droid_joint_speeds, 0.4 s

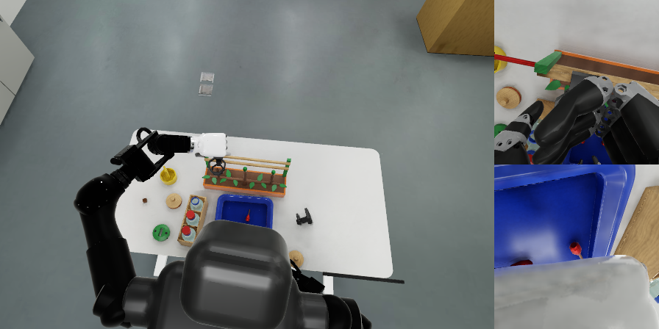R joints -4 -13 36 93 131 -20 -12, 244 28 54, 54 35 -77, -1 91 41, 33, tips -37 130 190, -36 185 197, -41 131 146, -61 134 136, -82 139 129. L joints -82 29 -9 -60 133 3 -40, 500 106 215, 0 0 -100, 17 -99 0, 77, tips 51 94 184, 52 201 192, 56 125 144, 76 130 135, 97 134 126. Camera -5 -34 1180, 44 2 -90, 8 -100 2

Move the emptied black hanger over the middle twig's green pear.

[-0.01, 0.01, 0.01, 0.00, -0.01, -0.01, 0.01, 0.58, 0.000, 0.000, 0.000, 0.000, 0.000, 0.000, 0.000, 0.000, 0.000, 0.000, 0.000, 0.000, 0.000, 0.000, 0.000, 0.02, 0.02, 0.01, -0.08, 0.01, -0.01, 0.06, 0.15, 0.000, 0.000, 0.000, 0.000, 0.000, 0.000, 0.000, 0.000, 0.000, 0.000, 0.000, 0.000, 0.000, 0.000, 0.000]
